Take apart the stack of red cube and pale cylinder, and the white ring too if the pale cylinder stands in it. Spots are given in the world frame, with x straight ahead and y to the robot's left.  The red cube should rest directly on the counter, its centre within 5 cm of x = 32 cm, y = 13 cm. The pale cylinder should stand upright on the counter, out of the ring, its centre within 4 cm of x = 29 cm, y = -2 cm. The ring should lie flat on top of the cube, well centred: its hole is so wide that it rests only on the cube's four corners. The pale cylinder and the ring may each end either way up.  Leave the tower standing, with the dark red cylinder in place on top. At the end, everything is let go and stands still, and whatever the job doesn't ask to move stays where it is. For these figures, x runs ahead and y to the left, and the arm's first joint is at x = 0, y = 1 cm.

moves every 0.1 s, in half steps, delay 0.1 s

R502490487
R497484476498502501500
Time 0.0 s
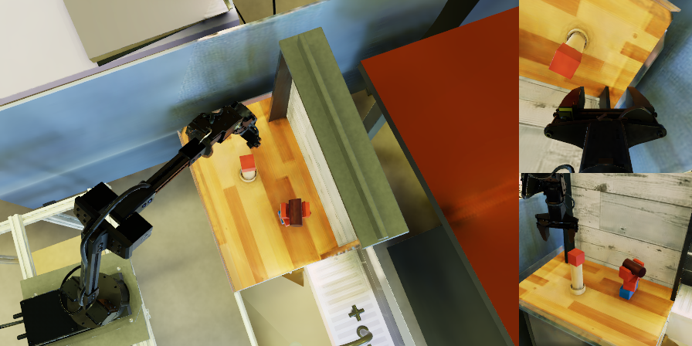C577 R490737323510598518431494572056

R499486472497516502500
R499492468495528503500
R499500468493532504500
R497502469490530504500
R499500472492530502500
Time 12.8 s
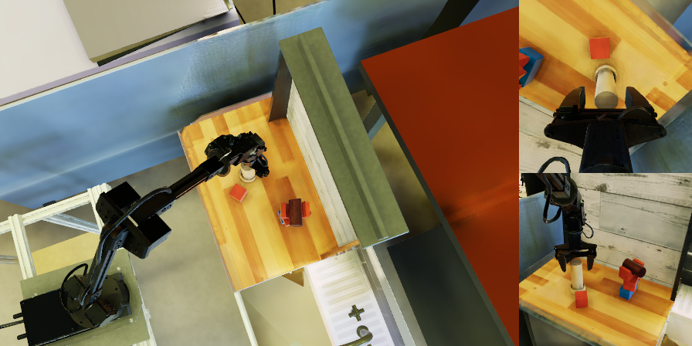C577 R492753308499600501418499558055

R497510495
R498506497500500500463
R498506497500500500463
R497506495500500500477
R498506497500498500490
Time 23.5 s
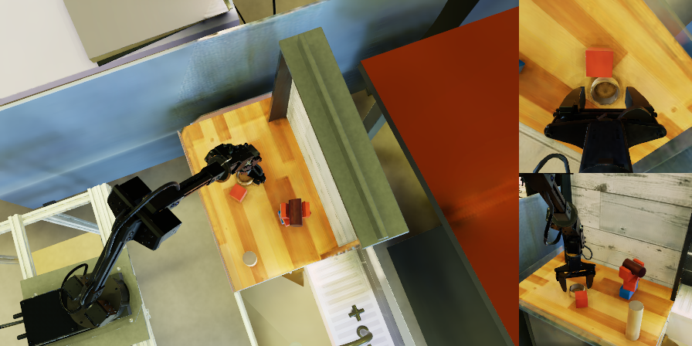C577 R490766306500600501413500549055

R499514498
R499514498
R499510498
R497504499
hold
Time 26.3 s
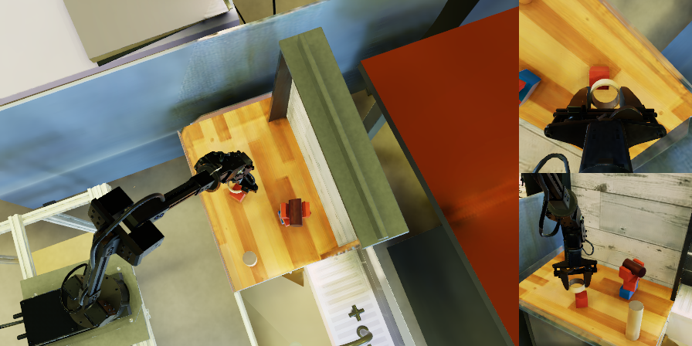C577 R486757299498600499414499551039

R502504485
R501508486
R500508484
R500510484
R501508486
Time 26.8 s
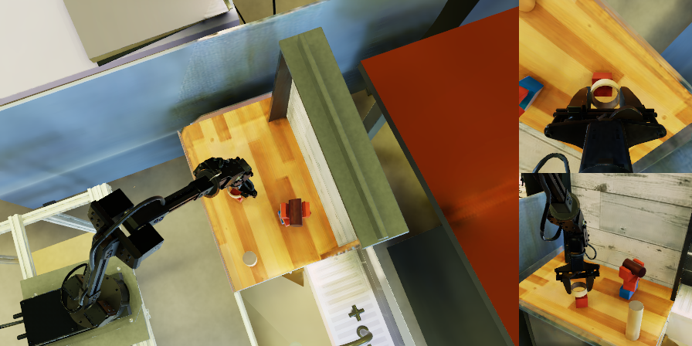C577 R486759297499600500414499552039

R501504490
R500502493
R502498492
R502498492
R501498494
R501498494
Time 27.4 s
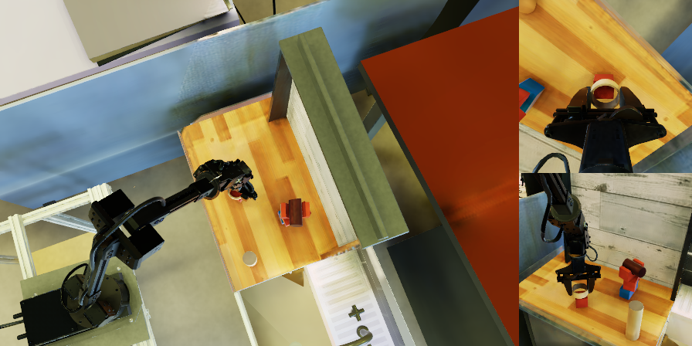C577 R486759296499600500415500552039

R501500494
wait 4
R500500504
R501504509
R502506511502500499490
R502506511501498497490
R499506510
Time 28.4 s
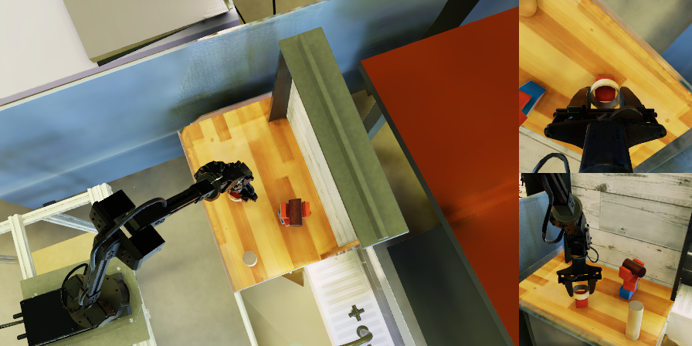C577 R486760295499600500415499553039

R500502507
R503502505
R502500508
R502500508
R503500505
R503500505
R500500504
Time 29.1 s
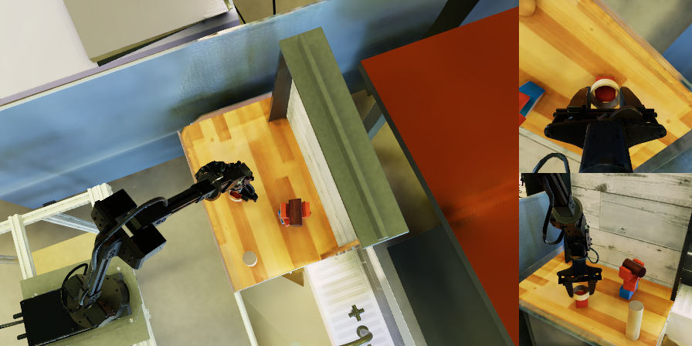C577 R486760296499600500415499553039

hold
hold
R499500503500500500517
R499500503500500500517
R501500502502500499512
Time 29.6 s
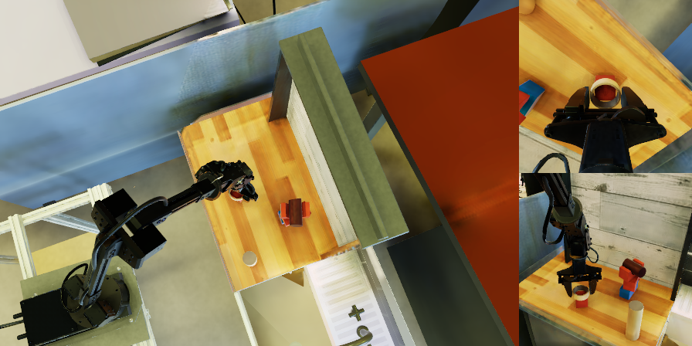C577 R486760296499600500415499553049

hold
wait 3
R500482500
R500462500
R494438506
R491418515
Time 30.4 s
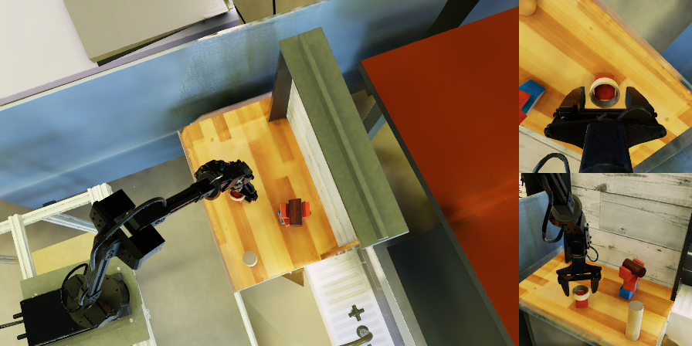C577 R486758296498600499415499553055

R479414534
R468418548
R459430551
R459436551
R475460532
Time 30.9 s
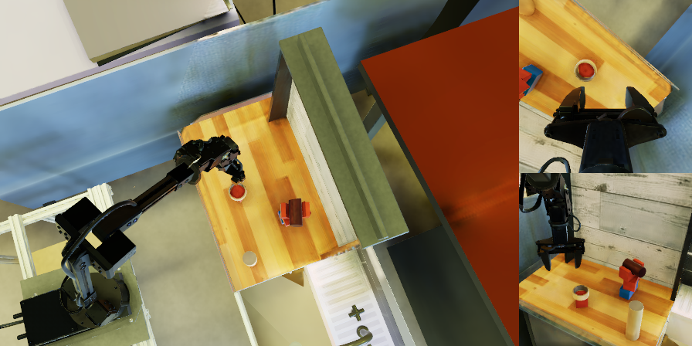C577 R479741304498600500416499554055

R491480515
R497492499
R499492498
R499492498
R500492500
R500494500
hold
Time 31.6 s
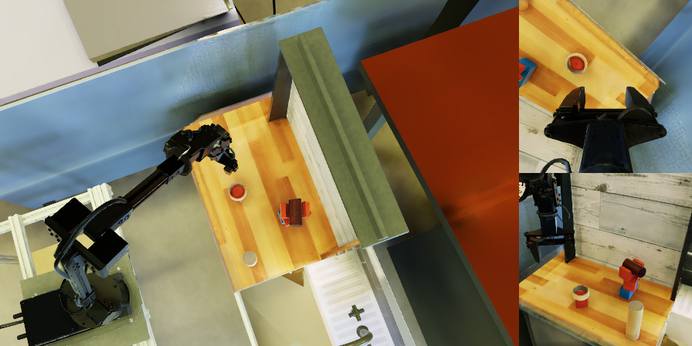C577 R477738307499600501415499553055

hold
hold
hold
hold
hold
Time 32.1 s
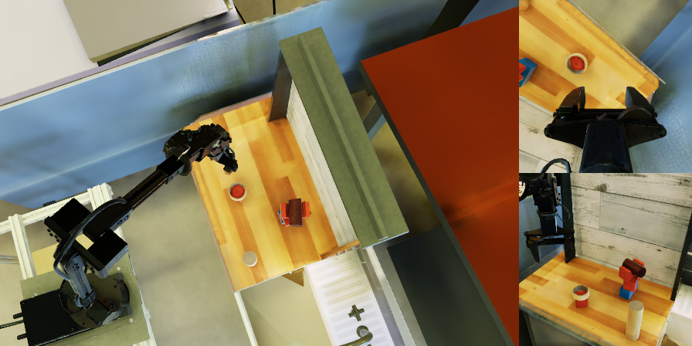C577 R477737307499600501415499553055

hold
hold
hold
hold
hold
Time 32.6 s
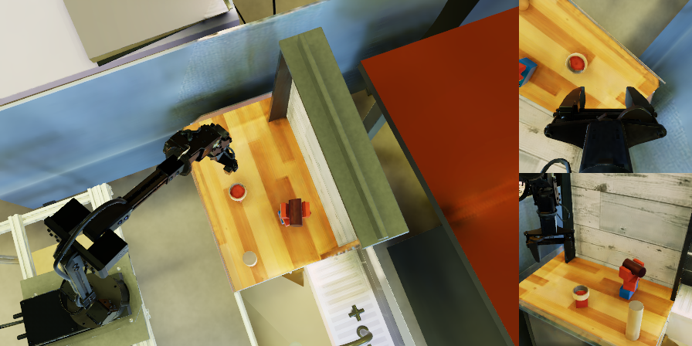C577 R477737307499600501415499553055

hold
hold
hold
hold
hold
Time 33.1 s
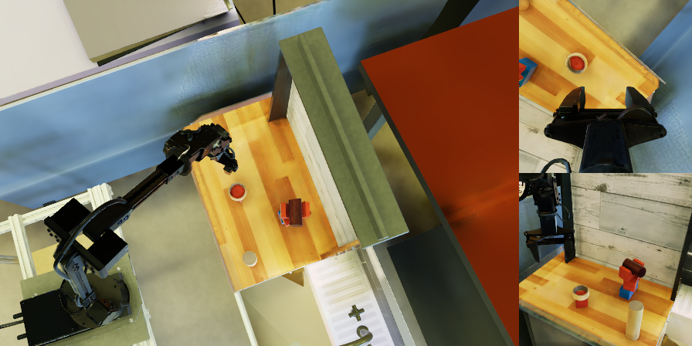C577 R477737307499600501415499553055

done
